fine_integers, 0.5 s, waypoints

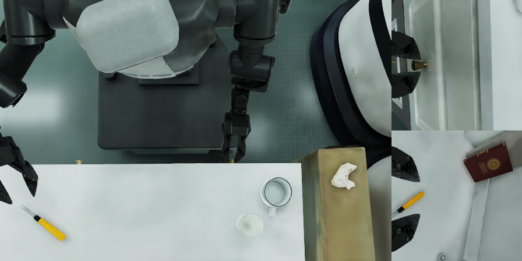R 377 -340 216, 76 24 -60, 30 -95 0, 56. L 254 225 -131, 76 -8 -64, -9 -100 1, 19. Camera 393 103 1426, -15 0 -99, 1 100 0
37711,-33988,21552,-26651,-4170,-13329,5557,25415,22457,-13073,28010,-1268,13111,1880

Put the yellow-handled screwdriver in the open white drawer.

38711,-34497,18722,-26406,-5511,-12649,5480,22692,22486,-13074,28015,-1277,13104,0
